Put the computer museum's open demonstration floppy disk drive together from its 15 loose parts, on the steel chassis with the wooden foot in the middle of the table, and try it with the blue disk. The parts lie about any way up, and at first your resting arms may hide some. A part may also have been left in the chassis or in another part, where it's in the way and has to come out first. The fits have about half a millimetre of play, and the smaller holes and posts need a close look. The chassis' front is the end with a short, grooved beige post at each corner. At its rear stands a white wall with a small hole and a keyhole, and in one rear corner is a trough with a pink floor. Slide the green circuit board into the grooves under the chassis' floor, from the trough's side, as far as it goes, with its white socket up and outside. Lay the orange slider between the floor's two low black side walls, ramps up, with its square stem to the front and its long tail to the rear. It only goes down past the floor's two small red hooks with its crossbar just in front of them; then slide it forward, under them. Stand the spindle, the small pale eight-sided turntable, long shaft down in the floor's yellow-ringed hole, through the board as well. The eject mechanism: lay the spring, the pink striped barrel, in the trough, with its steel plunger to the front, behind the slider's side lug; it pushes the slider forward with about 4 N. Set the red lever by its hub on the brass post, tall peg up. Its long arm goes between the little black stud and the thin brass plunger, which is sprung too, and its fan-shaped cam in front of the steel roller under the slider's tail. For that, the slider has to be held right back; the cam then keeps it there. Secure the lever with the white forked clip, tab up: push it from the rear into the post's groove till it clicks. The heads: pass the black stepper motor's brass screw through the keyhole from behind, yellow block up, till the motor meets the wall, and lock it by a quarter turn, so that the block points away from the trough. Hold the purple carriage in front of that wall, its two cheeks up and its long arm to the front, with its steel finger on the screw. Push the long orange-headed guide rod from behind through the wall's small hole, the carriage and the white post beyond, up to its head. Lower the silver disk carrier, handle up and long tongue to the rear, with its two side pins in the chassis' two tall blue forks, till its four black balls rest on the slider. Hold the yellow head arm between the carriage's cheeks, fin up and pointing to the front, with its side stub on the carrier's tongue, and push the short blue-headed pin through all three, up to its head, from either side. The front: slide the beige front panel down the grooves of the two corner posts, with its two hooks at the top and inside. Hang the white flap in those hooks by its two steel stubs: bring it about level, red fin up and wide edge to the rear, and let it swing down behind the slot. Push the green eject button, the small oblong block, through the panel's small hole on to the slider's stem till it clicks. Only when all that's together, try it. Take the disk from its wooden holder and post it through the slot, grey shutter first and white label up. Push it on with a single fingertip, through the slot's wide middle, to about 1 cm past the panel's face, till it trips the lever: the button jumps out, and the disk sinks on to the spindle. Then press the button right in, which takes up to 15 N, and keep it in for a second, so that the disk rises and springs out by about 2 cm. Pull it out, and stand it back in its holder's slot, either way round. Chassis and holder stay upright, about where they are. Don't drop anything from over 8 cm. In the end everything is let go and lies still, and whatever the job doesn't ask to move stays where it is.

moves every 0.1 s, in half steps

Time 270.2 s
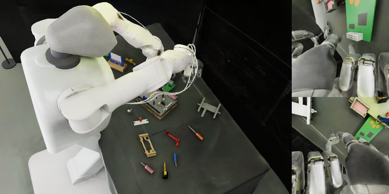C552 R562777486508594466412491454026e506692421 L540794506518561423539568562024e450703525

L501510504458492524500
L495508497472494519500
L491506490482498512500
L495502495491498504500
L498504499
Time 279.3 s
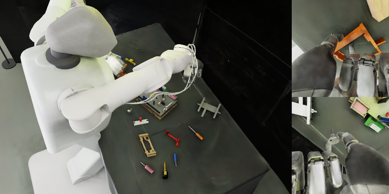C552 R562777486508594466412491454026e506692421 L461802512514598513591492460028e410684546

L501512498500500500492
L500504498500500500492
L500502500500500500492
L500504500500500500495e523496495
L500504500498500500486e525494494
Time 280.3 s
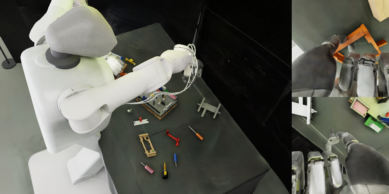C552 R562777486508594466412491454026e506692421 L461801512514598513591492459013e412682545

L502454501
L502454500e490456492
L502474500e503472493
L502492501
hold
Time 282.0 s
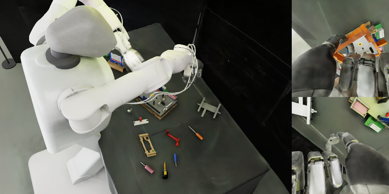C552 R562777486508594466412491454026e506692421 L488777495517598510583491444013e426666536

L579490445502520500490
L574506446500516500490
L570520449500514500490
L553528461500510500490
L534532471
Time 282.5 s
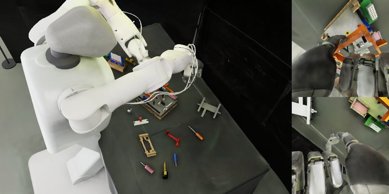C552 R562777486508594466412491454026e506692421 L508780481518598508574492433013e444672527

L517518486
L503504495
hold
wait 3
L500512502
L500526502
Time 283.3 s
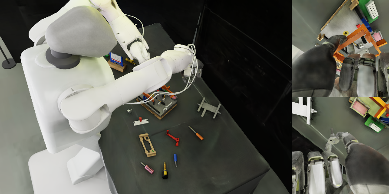C552 R562777486508594466412491454026e506692421 L510782480518598508574492433013e446675525

L500530500
L500530500
L500530500
L498530500
L498516500
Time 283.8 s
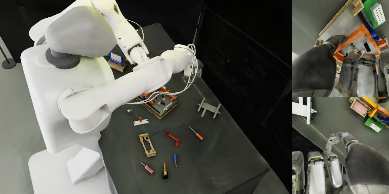C552 R562777486508594466412491454026e506692421 L509791480518598508574492433013e449681524

L500504500
hold
hold
hold
L500504498
L500506498
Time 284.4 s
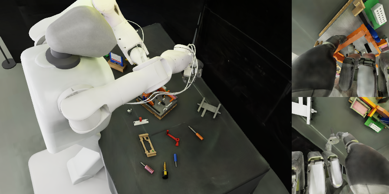C552 R562777486508594466412491454026e506692421 L509791480518598508574492433013e450681524

L500506500
L500506502
L500508500
L500508500
L500508500
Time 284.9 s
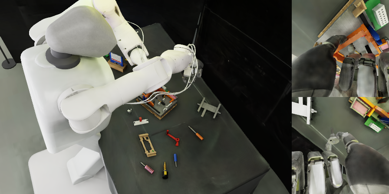C552 R562777486508594466412491454026e506692421 L510793480518598508574492433013e450683524

L500506500
hold
hold
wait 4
L497500503
L495500505
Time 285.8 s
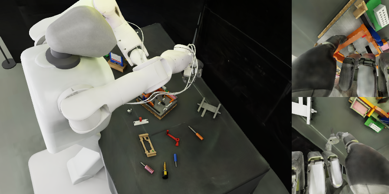C552 R562777486508594466412491454026e506692421 L509794480518598508574492433012e450683524

L495500505
L495500505
L493500506
L493500506
L495500505
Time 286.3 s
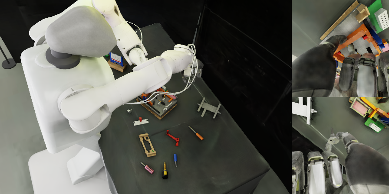C552 R562777486508594466412491454026e506692421 L508794482518598508574492433012e449683525

L495500505
L495500505
L495500505
L495500505
L495500505
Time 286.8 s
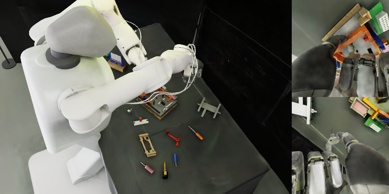C552 R562777486508594466412491454026e506692421 L507794483518598508574492433012e448682526

L495500505
L495500505
L493500506
L493500506
L495500505
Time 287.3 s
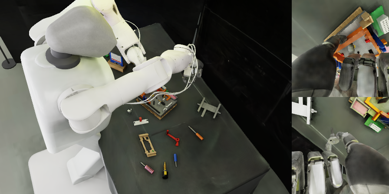C552 R562777486508594466412491454026e506692421 L505794484518598508574492433012e447682527

L495500505
L497500503
hold
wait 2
L500500500498500500514
L500500500498500500512
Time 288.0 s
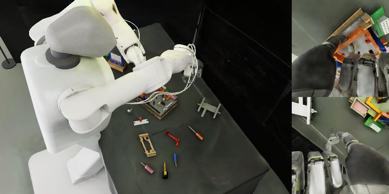C552 R562777486508594466412491454026e506692421 L505794485518598507574491433016e447682527

L500500500500500500508
hold
hold
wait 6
L496478501
L494458499
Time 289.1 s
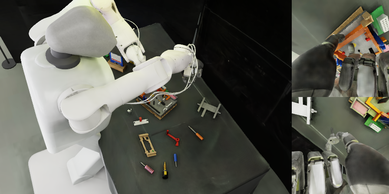C552 R562777486508594466412491454026e506692421 L504792485518598507574491433020e446680527

L500448508497492503500
L502442516493488506500
L506450525489474513500
L512458532482458519500
L512476532478454520500
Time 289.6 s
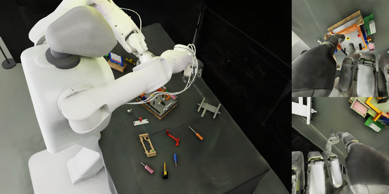C552 R562777486508594466412491454026e506692421 L506778490506600498589494455020e438674532

L509494529478454521500
L506500525479452523500
L508500525478452521500
L508500527478454521500
L506500527478454521500
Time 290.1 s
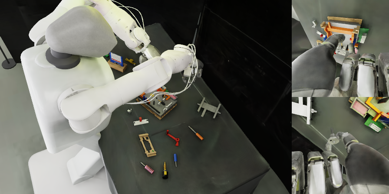C552 R562777486508594466412491454026e506692421 L508777497492597478600507494020e434678536

L506500525478452521500
L506500525478452521500
L508500525478452521500
L508500527478452521500
L507510529478456521500
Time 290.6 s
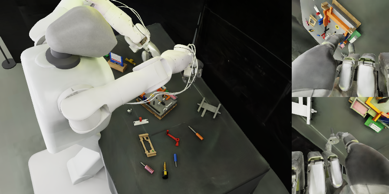C552 R562777486508594466412491454026e506692421 L511777505489586451586533538020e430683539

L507520529478456520500
L508534527485466514500
L506544525490478511500
L503526512495490505500
L500506500
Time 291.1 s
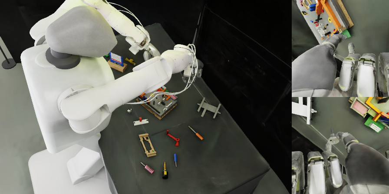C552 R562777486508594466412491454026e506690420 L513784510493580440572545552020e430689540

hold
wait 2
R478480495505496503490
R455460492509494504490
R435464486520484506490
R412478484527472510490
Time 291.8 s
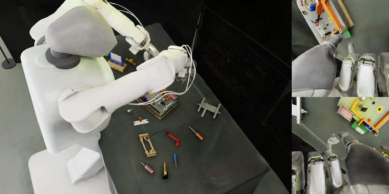C552 R549772484507597477418492444026e510680410 L513784510493580440572545552020e430689540

R407488481531468511490
R404500483536466514490e526488408
R403504481536464514490e523504413
R403504480536464514490
R414524483529472512490
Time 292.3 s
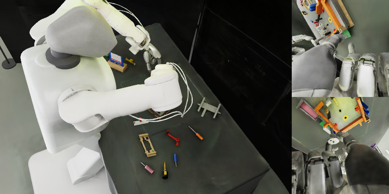C552 R523772480497599511441507420026e515677389 L513784510493580440572545552020e430689540

R423544485523480509490
R442546489512488506490
R463542492505494503490
R481522498
R496506499
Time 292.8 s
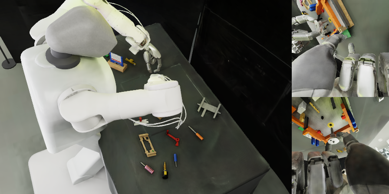C552 R511782477492598519448511416026e517683387 L513784510493580440572545552020e430689540

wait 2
R500502500
R500504500
R500506500501502498490
R500508500
R500508500
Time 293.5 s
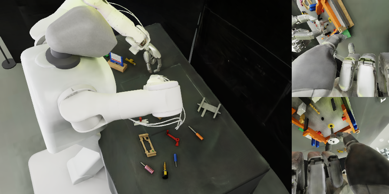C552 R511783477493598519447513416026e517684388 L513784510493580440572545552020e430689540

R502506500
R500506500
R498506500
R498506500
R500508500
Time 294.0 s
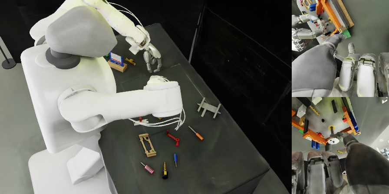C552 R512785477493598519447513416026e517685388 L513784510493580440572545552020e430689540

R500508500
R500506500
R500506500
R500508500
R500508500
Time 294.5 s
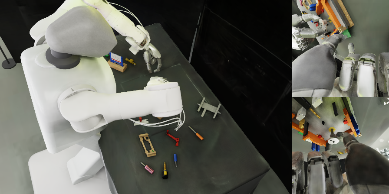C552 R512786477493598519447513416026e517687389 L513784510493580440572545552020e430689540

R500506500
R500504500
R500506500
R500508500
R500506500
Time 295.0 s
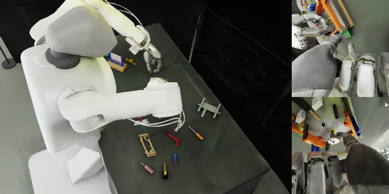C552 R512788477493598519447513416026e517688389 L513784510493580440572545552020e430689540

R500506500
R500508500
R500508500
R500506500
R500506500
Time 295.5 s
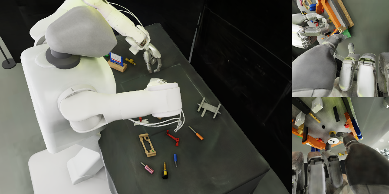C552 R512790477493598519447513416026e517689390 L513784510493580440572545552020e430689540

R500506500
R500508500
R500506500
hold
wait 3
R500500500500502500520
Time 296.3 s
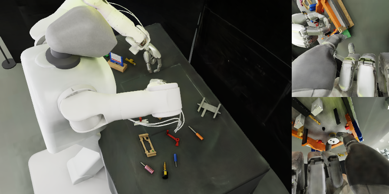C552 R512791477493598519447513416026e517690390 L513784510493580440572545552020e430689540

R500500500500502500520
R500500500500500500514
hold
hold
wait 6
R501476496
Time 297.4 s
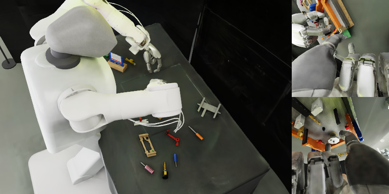C552 R512790477493598519447513416040e517689389 L513784510493580440572545552020e430689540

R500454492
R502444475
R501440461
R501430442500502500494
R501420426498502500494
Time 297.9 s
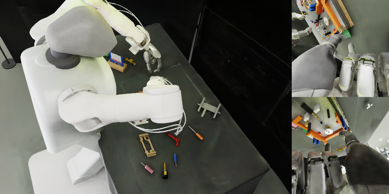C552 R511773466493598519446512417038e514677375 L513784510493580440572545552020e430689540

R502438411498504500500
R501462399500506500500
R499482391500508500500
R499494389499508502500
R499498389499508502500
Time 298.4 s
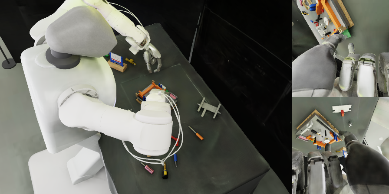C552 R511766437493598518441510420037e503669347 L513784510493580440572545552020e430689540

R499498389500508502500
R497496390500508502500e417486419
R497494392500508500500e464374547
R501494389500506500500
R502498378496506499500e495392610
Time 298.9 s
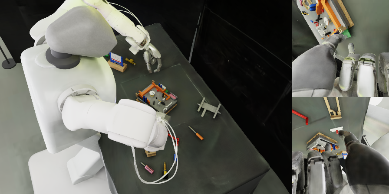C552 R509766407492598519435509424037e491654344 L513784510493580440572545552020e430689540

R502502385496506499500e497448564
R498508385496506501500
R496540404
R496570423499504502500e542560476
R495586433e541578464
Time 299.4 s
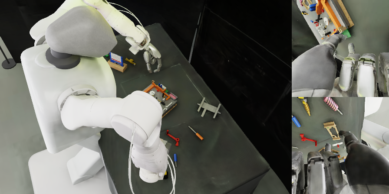C552 R509777380492598516432507427037e494655347 L513784510493580440572545552020e430689540

R496594439
R497576453
R496558466
R498530482
R497508497e491508486
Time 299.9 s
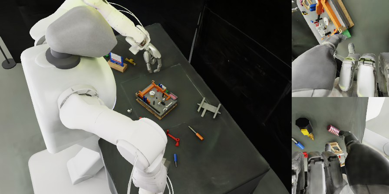C552 R509792371492598517432506427037e497670338 L513784510493580440572545552020e430689540

Re491500490
hold
hold
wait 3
R499522502500502500495
R499544506500502500495
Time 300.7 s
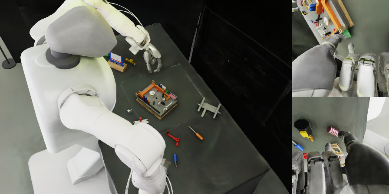C552 R509794371492598516431506427034e496672335 L513784510493580440572545552020e430689540

R499542506
R499532504
R499524502
R499520502e480526476
R500512502500502500491e483516479
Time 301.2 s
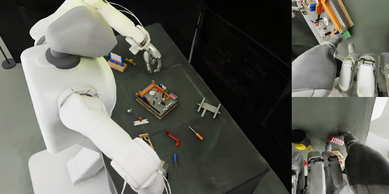C552 R508803372492598517431506428029e493682329 L513784510493580440572545552020e430689540

R502502501500502500491
R502502500500500498492
R500504500500500500495
R500502500500500500482
R500500498500500500483
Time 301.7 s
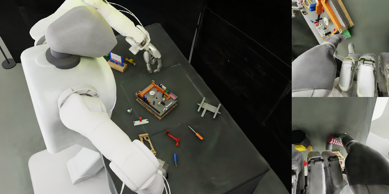C552 R508803373492598517431506428015e492683328 L513784510493580440572545552020e430689540

R501498498500502500487
R502498500500502500487
R500478502500500500487
R500458502
R504454499
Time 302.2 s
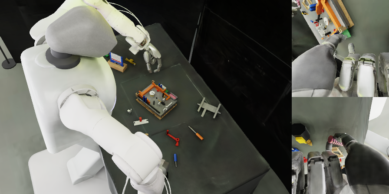C552 R508799372491598516431506428015e494678331 L513784510493580440572545552020e430689540

R504456499
R502476500
R502494500
hold
hold
R509480529 L528500489504496483500
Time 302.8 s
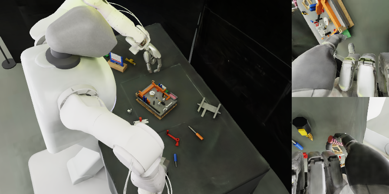C552 R509792374492598516431506428015e495671335 L514784510496580441573543553020e431689540

R519462555 L557500479508490465500
R527454572 L573502471512488454500
R528452586 L585504468514486447500
R530468596500502500490e518482535 L569504470510488457500
R533486599e529502534 L552504476507492468500
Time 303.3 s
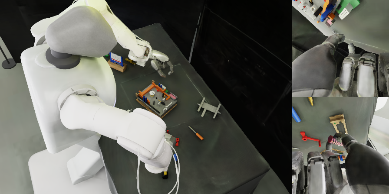C552 R515782394492598517430507429015e497664342 L532784503534580450577507564020e436697537

R531496599500502500490 L526502488505496485500
R532498601500504500490 L503502495
R532498601
R531498599500502500490
R531498599500504500490
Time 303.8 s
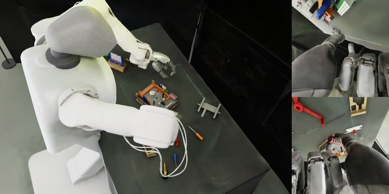C552 R526781425493598517428507431015e507670353 L535784502540579453576501565020e438699535

R532498601
R530498602498502500490
R530498602
R532502601500502500490
R530504602
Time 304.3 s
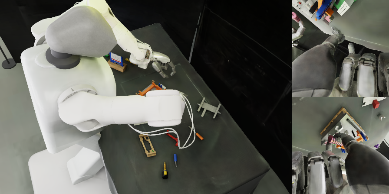C552 R535780453493598517426507433015e514676373 L535784502540579453576501565020e438699535

R529518598
R528532594500502500490
R520532576
R513528556
R506514527
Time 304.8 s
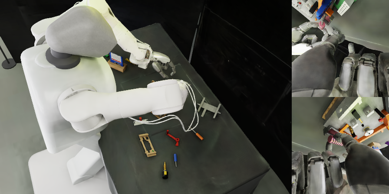C552 R541787473493598518425507434015e516685390 L535784502540579453576501565020e438699535

R499504506
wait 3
R498502500
R498506500498504500490
R500506500
R498506500500504500490
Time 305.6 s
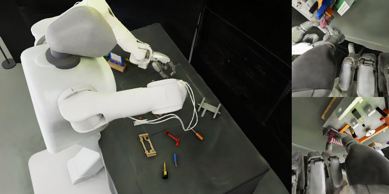C552 R541788473494598517424506435015e516686391 L535784502540579453576501565020e438699535

R500508500
R498506500
R500504500
R500506500
R500506500
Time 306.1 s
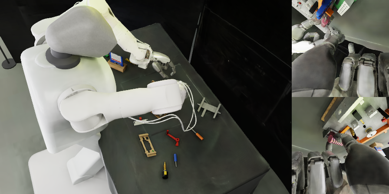C552 R541790473494598517423506436015e517687391 L535784502540579453576501565020e438699535

R500506500
R500506502
R500504500
R501502498
R503502497
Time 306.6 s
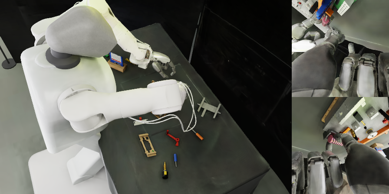C552 R541791473494598517423506436015e517688392 L535784502540579453576501565020e438699535

R505502497
R503502497
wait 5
R500500500
R500504500
R500506500
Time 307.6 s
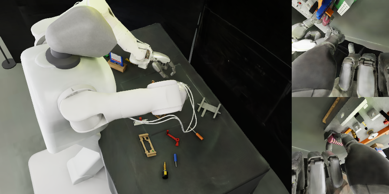C552 R541791473494598517424506436015e517688392 L535784502540579453576501565020e438699535

hold
hold
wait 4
R500500500500500500514
R500500500500500500513
R500500500500500500510
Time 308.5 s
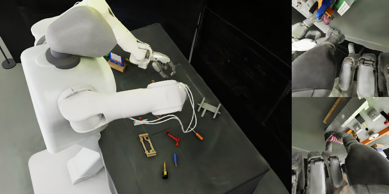C552 R542792473494598517423506436022e517688392 L535784502540579453576501565020e438699535

hold
hold
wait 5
R499478496
R501454494
R501446477502504500500
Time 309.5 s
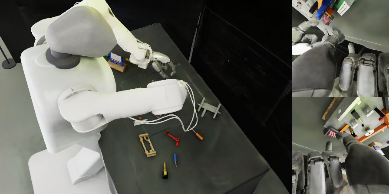C552 R541785471493598517423506436023e516684388 L535784502540579453576501565020e438699535

R495446460502508501500
R488458433509520504500
R483472408516530507500
R480488396520538508500
R479500394523542509500
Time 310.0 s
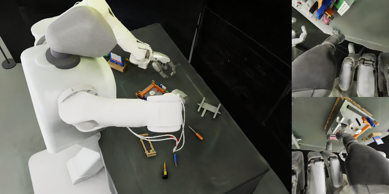C552 R536778449494595532410508458023e513678365 L535784502540579453576501565020e438699535

R479504394523544511500
R477504394523544511500
R479522402518536508500
R481540410516530507500
R485546434510518506500e470548443
